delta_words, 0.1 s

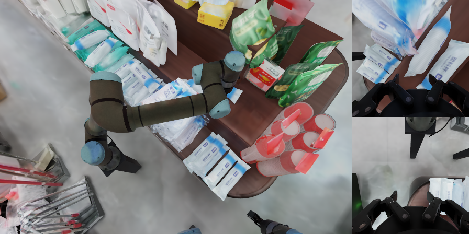R 346 947 -183, 0 100 0, -71 0 70, 88. L 203 820 423, 3 100 2, 11 -2 99, 88. Camera 1188, -4 93 36, 100 5 0

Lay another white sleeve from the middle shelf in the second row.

R right 0 L right 11 down 2 away 43 tipaway 1 cw 13
